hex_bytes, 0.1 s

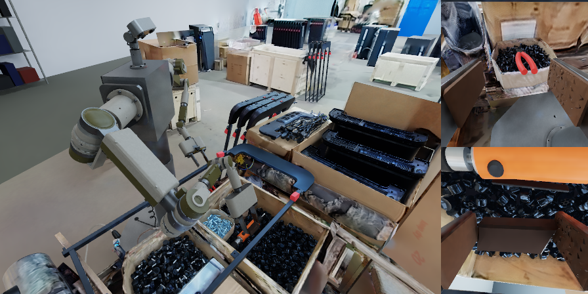R 132 803 572, 33 85 -41, 70 6 71, 67. L -107 804 1009, 52 46 -72, -80 -3 -60, 60. Camera 1002, 0 56 83, 100 0 0

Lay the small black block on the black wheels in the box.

78A79D93D7F37C57D7B018008008008008008004FC
